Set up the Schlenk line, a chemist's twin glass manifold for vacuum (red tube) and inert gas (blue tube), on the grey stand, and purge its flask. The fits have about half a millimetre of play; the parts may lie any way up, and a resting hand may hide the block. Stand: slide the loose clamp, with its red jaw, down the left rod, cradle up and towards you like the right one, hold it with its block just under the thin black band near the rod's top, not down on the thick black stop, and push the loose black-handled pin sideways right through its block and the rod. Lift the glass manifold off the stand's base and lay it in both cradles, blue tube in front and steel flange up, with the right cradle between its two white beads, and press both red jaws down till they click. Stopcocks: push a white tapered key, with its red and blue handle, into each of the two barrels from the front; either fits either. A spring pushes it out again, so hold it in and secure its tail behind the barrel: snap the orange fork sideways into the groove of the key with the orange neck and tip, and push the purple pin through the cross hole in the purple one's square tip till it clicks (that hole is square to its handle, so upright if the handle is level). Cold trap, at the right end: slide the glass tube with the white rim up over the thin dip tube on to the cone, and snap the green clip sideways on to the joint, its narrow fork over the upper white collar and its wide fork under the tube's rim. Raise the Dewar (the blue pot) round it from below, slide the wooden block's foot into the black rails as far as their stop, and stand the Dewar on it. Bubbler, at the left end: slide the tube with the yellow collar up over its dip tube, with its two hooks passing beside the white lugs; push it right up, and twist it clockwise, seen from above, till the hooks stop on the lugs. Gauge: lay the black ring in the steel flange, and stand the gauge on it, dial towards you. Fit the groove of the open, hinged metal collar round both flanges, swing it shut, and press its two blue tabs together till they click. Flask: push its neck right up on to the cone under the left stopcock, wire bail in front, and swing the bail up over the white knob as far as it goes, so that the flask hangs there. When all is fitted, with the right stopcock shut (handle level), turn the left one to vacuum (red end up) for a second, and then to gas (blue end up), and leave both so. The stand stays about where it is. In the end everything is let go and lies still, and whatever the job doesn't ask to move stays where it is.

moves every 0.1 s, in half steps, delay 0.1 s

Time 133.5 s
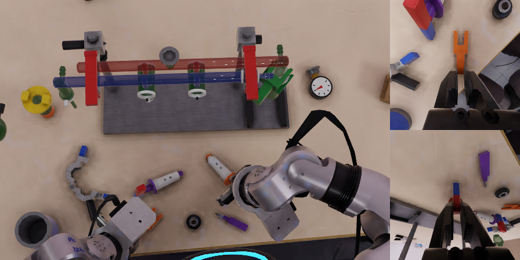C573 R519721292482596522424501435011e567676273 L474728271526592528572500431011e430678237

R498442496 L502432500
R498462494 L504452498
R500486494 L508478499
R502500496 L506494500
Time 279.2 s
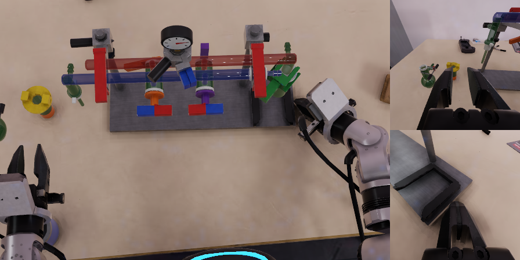C573 R546731332446557561573496568000e571693260 L438692301492515599600500508024e448704218

R462486495501490510500
R462486495503488510500
R462486495503488510500
R462488495503488510500
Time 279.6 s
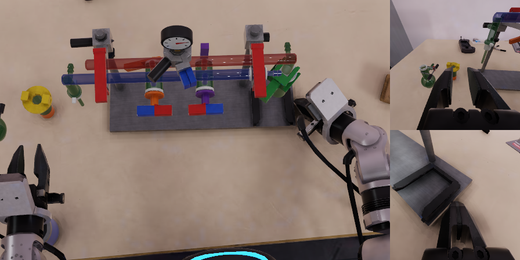C573 R546731332447558562574496568000e571693259 L438692301492515599600500508024e448704218

R462488495503488510500
R462486495503488510500
R462486495503488510500
R462488495503488510500
R462488495503488510500
R462486495503488510500
R462486495503488510500
R462486495501488510500
R480490498502492506540
R500492500500496504540
R510482499500492506530
R514472497499488508511
R522454500501486512500
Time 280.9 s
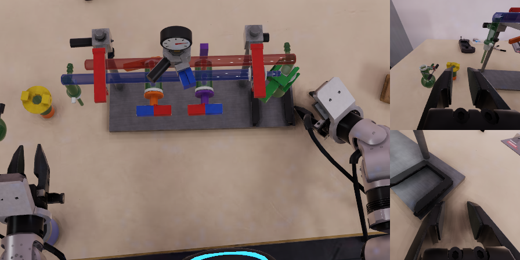C573 R550730332447559561573496568037e572692260 L438692301492515599600500508024e448704218

R536440507505488514500
R537456509505498508500
R536482507
R522492506502506498500
